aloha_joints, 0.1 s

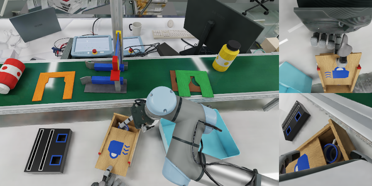R joints 35 -51 104 -96 -265 -192, 503 9 122, 1 78 -63, 62 -50 -61, 100, tips -28 59 215, -29 181 214, -33 93 138, -54 91 136, -77 93 132. L joints 14 -98 -118 -117 312 72, 308 86 72, 96 -28 8, 8 -4 -100, 3, tips 4 119 189, 7 138 192, 21 107 130, 41 110 127, 63 116 119. Camera 182 11 825, 56 -6 -83, -4 -100 5
[0.237, -1.709, -2.057, -2.034, 5.437, 1.263, 0.03, 0.004, 0.119, 0.189, 0.007, 0.138, 0.192, 0.021, 0.107, 0.130, 0.041, 0.110, 0.127, 0.063, 0.116, 0.119, 0.608, -0.894, 1.815, -1.677, -4.629, -3.356, 0.94, -0.028, 0.059, 0.215, -0.029, 0.181, 0.214, -0.033, 0.093, 0.138, -0.054, 0.091, 0.136, -0.077, 0.093, 0.132]

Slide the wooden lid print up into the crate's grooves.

[0.225, -1.718, -2.051, -2.037, 5.427, 1.271, 0.00, 0.004, 0.119, 0.189, 0.007, 0.137, 0.191, 0.021, 0.107, 0.130, 0.041, 0.110, 0.127, 0.063, 0.116, 0.119, 0.608, -0.894, 1.815, -1.677, -4.629, -3.356, 1.00, -0.028, 0.060, 0.215, -0.029, 0.181, 0.214, -0.033, 0.093, 0.138, -0.054, 0.091, 0.136, -0.077, 0.093, 0.132]
